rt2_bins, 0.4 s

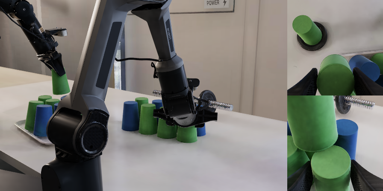R 429 -214 60, 78 45 -43, 50 -87 0, 49. L 304 225 169, 47 -8 -88, -23 -97 -3, 46. Camera -298 -728 321, 71 67 -21, 68 -73 0

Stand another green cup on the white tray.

0 128 128 128 128 128 128 141 125 127 87 128 128 128 149
